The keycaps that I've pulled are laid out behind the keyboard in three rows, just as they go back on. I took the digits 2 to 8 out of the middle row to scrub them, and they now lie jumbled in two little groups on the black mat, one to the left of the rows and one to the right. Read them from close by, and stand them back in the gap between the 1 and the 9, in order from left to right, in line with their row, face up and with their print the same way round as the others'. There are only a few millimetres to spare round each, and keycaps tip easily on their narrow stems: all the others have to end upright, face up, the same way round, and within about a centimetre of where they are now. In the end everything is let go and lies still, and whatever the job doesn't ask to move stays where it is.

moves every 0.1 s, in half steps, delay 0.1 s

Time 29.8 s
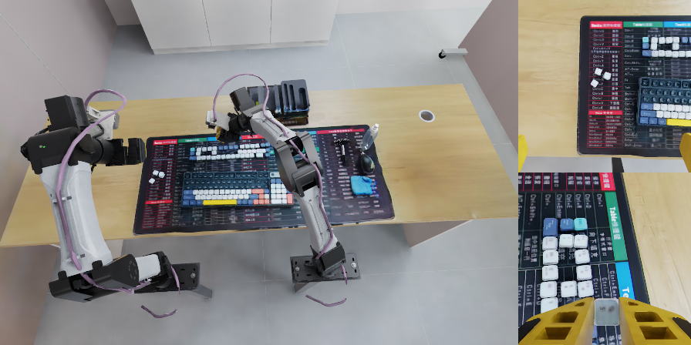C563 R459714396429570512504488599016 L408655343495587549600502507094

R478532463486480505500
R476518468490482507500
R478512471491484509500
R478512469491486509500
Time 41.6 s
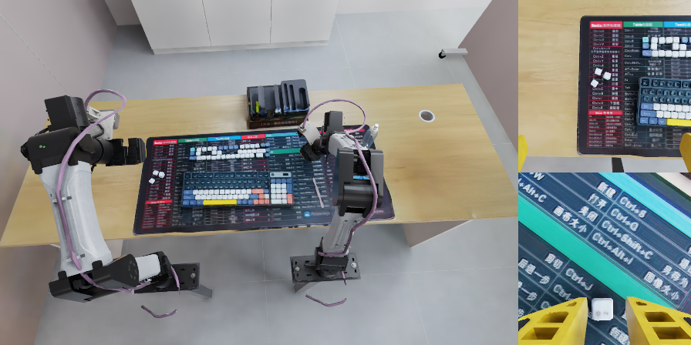C563 R542724388468585542576497565025 L408655343495587549600502507094

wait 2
R498510498496498502500
R500516496
R500520496494498502500
R498526494492498501500
R497532492490498501500
R497538492488498501500
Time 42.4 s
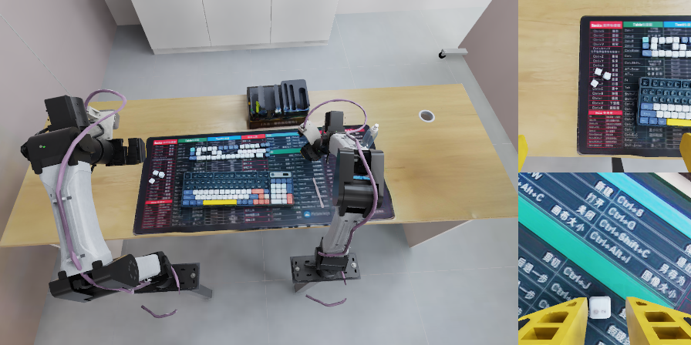C563 R542724388468585542576497565025 L408655343495587549600502507094

R497540490488498501500
R497536492488498501500
R496530494490498501500
R496526494492498501500
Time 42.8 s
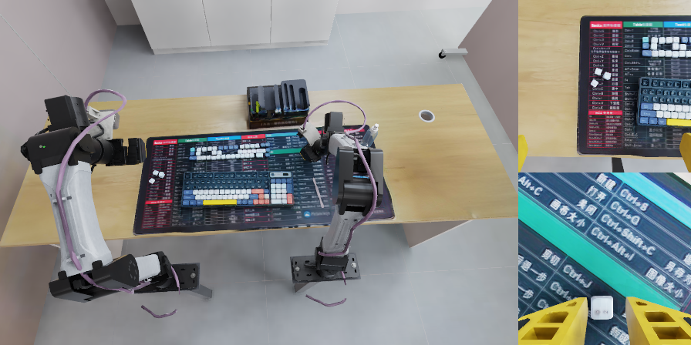C563 R542726387468586540576498565025 L408655343495587549600502507094

R496524496492498501500
R496524496492498501500
R496520496494498502500
R498508500
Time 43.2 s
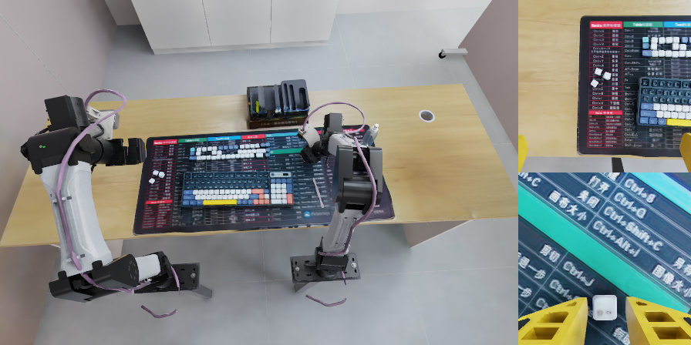C563 R542729386468587538576500565025 L408655343495587549600502507094

R498498504
R498496506
R498496504
hold
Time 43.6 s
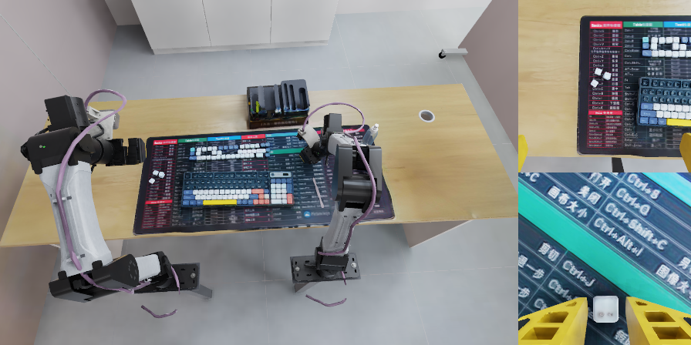C563 R542729386467587537576501565025 L408655343495587549600502507094

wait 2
R500502500
R500504498
R500504498
R500504498
R500504498
R500504498
R500504498
R500504498
R500504498
R500504498
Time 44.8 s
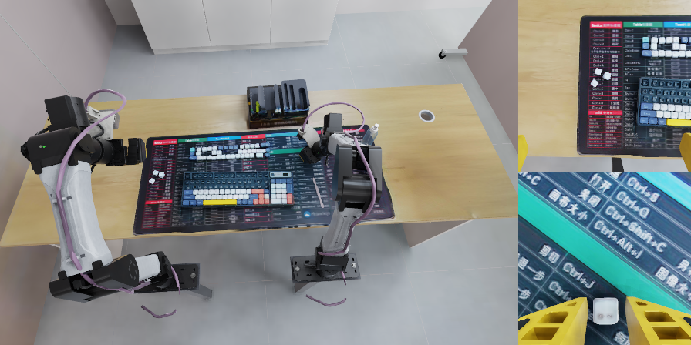C563 R542729387467587537575501566025 L408655343495587549600502507094

R500504496
R500504496
R500504498
hold
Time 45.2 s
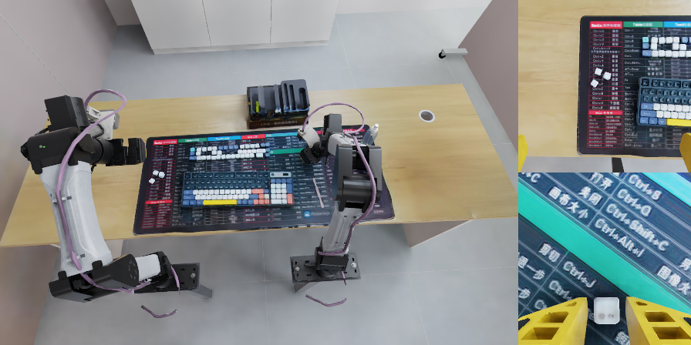C563 R542729386467587537575501566025 L408655343495587549600502507094

hold
hold
hold
hold
R500496502500500500486
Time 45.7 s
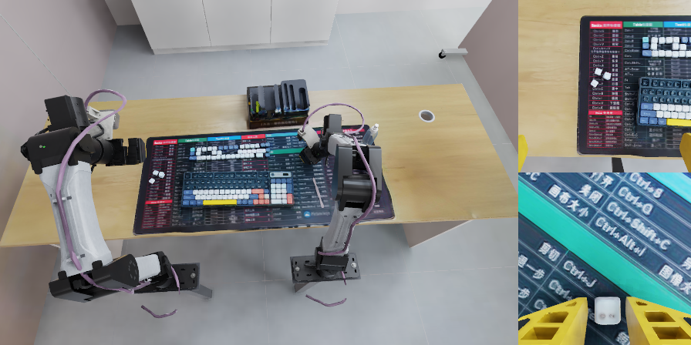C563 R542730386467587537575501566025 L408655343495587549600502507094

R500496502500500500486
R500494502500500500492
R500494502
R500482506504500500500
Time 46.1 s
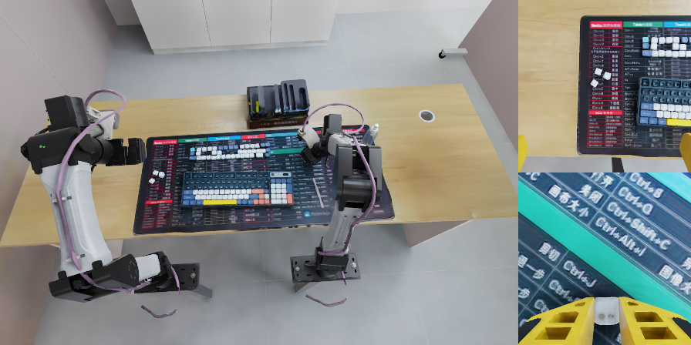C563 R542730386467587537575501566016 L408655343495587549600502507094

R501470508506500498500
R501452512512500499507
R501434516518500499500
R503404522526506498500
R502380524532510498500
R503398522528526502500
R505428520520540505500
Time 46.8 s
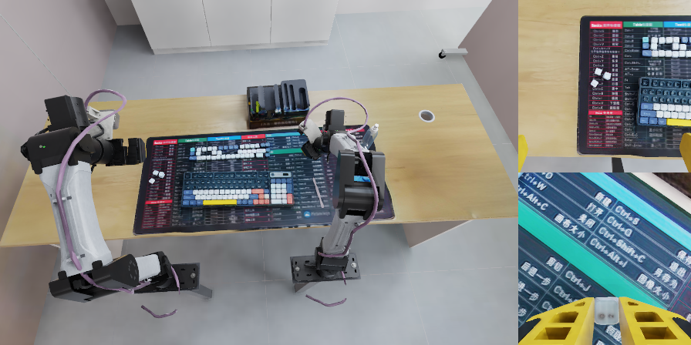C563 R542719389468583546577494564016 L408655343495587549600502507094

R505460514511552509500
R503474512507556510500
R505468516507560510500
R507456522511562511500
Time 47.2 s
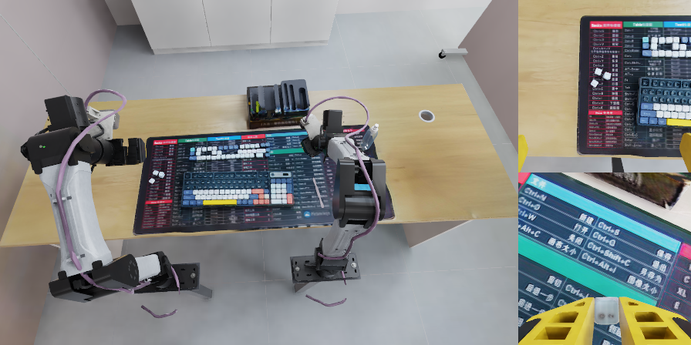C563 R542716389475581554588496547016 L408655343495587549600502507094

R509452523513564511500
R511456519513564511500
R511462515513564511500
R511464513513564511500
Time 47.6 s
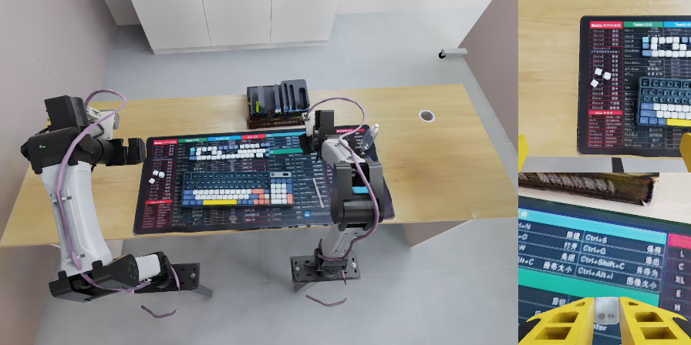C563 R541714391486579559597500523016 L408655343495587549600502507094

R511466511511566511500
R513466511511566513500
R513464511511566513500
R515464511511566513500
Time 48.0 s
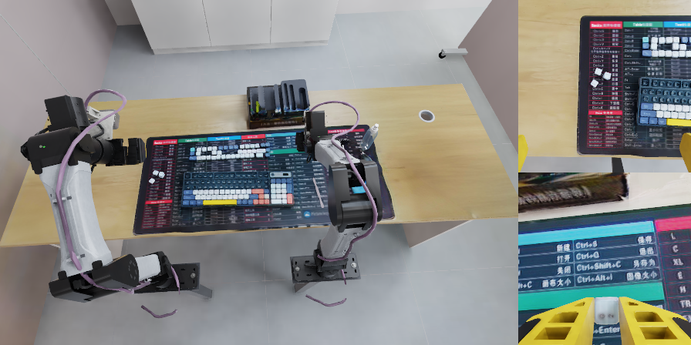C563 R540714392498579561600505496016 L408655343495587549600502507094

R513478509507566510500
R513492509503564508500
R516520499496552504500
R519536489490538497500
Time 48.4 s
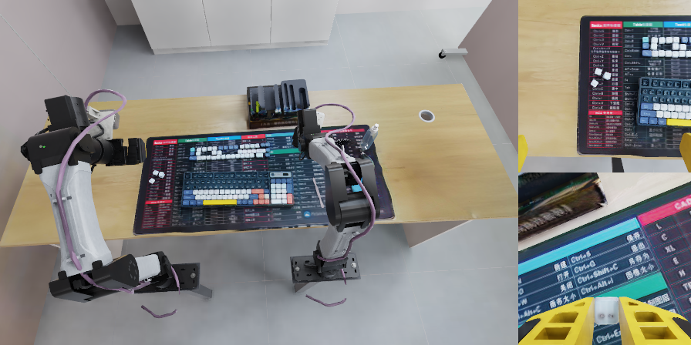C563 R540713393510579561595512470016 L408655343495587549600502507094

R519536483488526495500
R515526487492518494500
R511518491494514494500
R508512495496510494500
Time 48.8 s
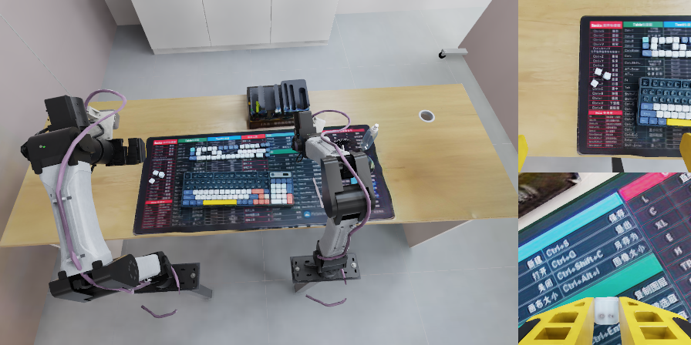C563 R542720390515583553591509459016 L408655343495587549600502507094

R508510493496508494500
R508508493499508492500
R508508493499506492500
R511512489497506492500
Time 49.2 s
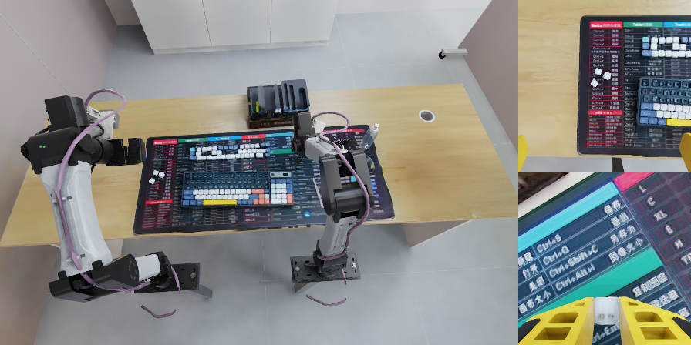C563 R542722390516585551590508458016 L408655343495587549600502507094

R511514487497506492500
R509510489497506492500
R508506493499506492500
R508502495500506494500
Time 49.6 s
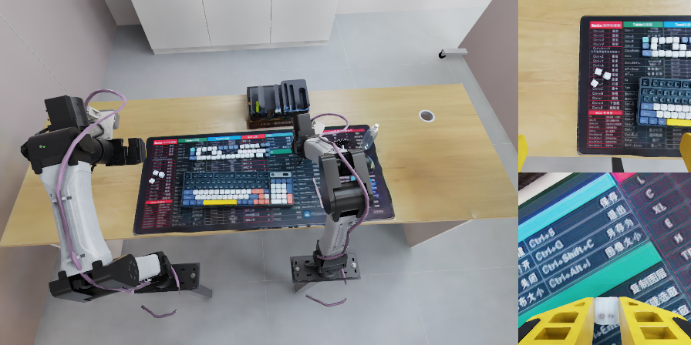C563 R542724389517585549590507457016 L408655343495587549600502507094

R508500495500506494500
R508498495500506494500
R508498495500506494500
R506500494500504494500
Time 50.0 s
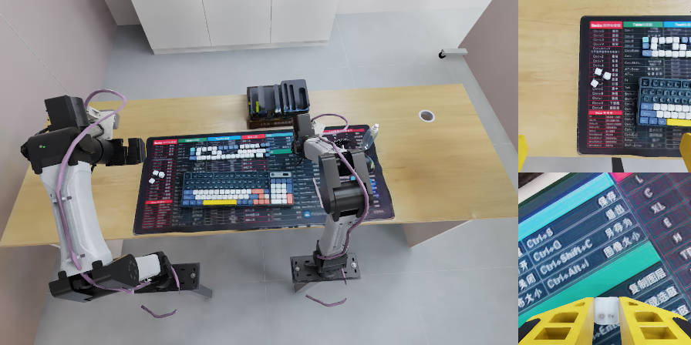C563 R542724389518585549590506457016 L408655343495587549600502507094

R504500496
R504498498
R502496500
hold
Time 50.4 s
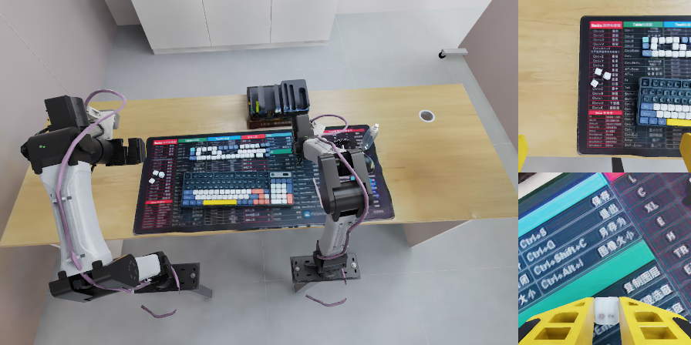C563 R543725388520585549589504455016 L408655343495587549600502507094

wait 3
R500506500498500500500
R500512498
R500516498496500500500
R500522496494500500500
R500528496492500499500
R500528494492500499500
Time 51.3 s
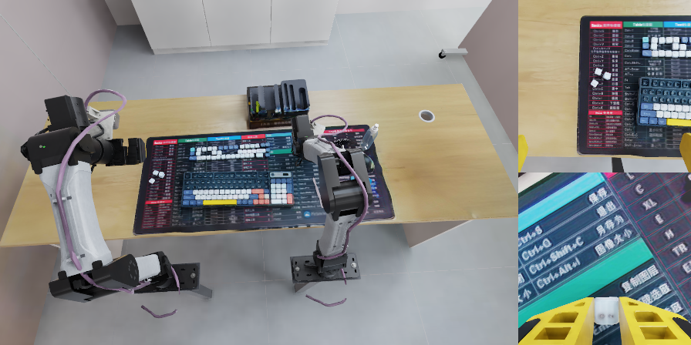C563 R543726387521586547589503455016 L408655343495587549600502507094

R500524496494500500500
R500514498
R500510500
R500508500
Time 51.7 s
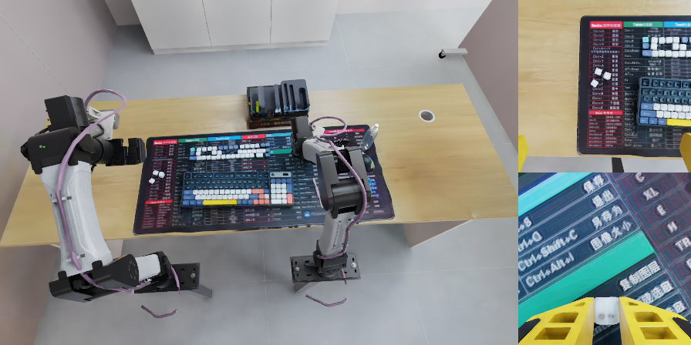C563 R543728387521587545589502455016 L408655343495587549600502507094

R500510500
R500510500
R500508500
R500504502
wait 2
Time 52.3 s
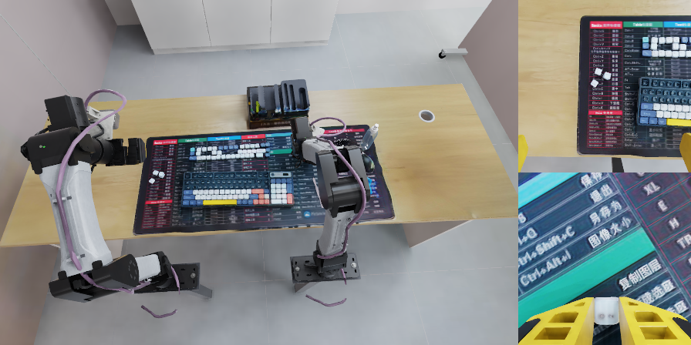C563 R543729386521587544589501455016 L408655343495587549600502507094

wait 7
R498496502502500500514
R498494502502500500505
R498482506504500500500
R497472508508500501500
